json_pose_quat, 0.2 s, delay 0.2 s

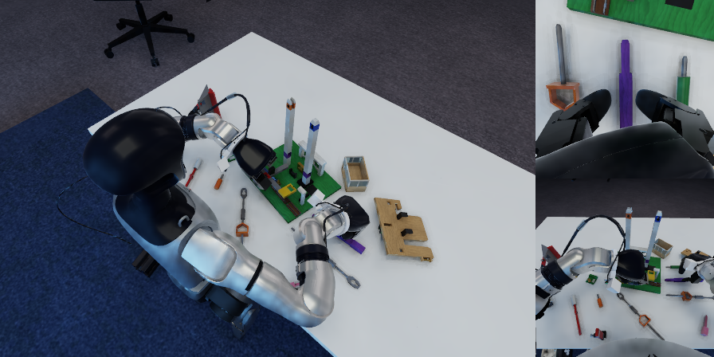R 305 -214 39, 0 23 -97, 100 -1 0, 26, tips -13 67 129, -13 101 126, -49 43 59. L 255 4 81, 17 -3 -99, -20 -98 0, 18, tips 6 69 125, 8 95 132, 46 40 57. Camera -106 -358 794, 43 39 -81, 67 -74 0
{"right": {"position": [0.305, -0.214, 0.039], "rotation": [0.082, -0.706, -0.699, -0.080], "gripper": 0.026, "thumb": [-0.013, 0.067, 0.129], "index": [-0.013, 0.101, 0.126], "middle": [-0.049, 0.043, 0.059]}, "left": {"position": [0.255, 0.004, 0.081], "rotation": [0.008, 0.991, -0.099, 0.085], "gripper": 0.018, "thumb": [0.006, 0.069, 0.125], "index": [0.008, 0.095, 0.132], "middle": [0.046, 0.040, 0.057]}}

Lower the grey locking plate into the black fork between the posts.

{"right": {"position": [0.305, -0.215, 0.039], "gripper": 0.031, "thumb": [-0.013, 0.068, 0.129]}, "left": {"position": [0.266, -0.004, 0.065], "rotation": [0.009, 0.992, -0.101, 0.075], "gripper": 0.000}}
